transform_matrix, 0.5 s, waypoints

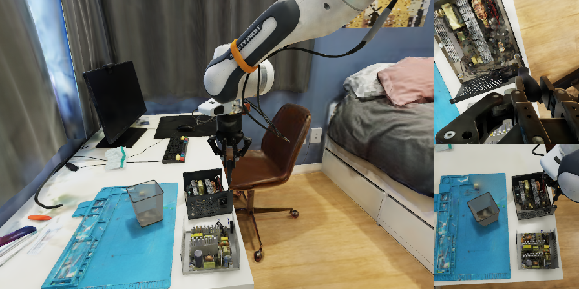R 601 135 172, -4 1 -100, -57 -82 1, 20. Camera -1 456 535, 83 -38 -40, -43 -90 -2
matrix: 0.820 -0.572 -0.036 0.601 -0.572 -0.820 0.013 0.135 -0.037 0.010 -0.999 0.172; gripper: 0.020

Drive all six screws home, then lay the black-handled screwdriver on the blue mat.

matrix: 0.803 -0.594 -0.037 0.602 -0.594 -0.804 0.013 0.136 -0.038 0.011 -0.999 0.170; gripper: 0.000
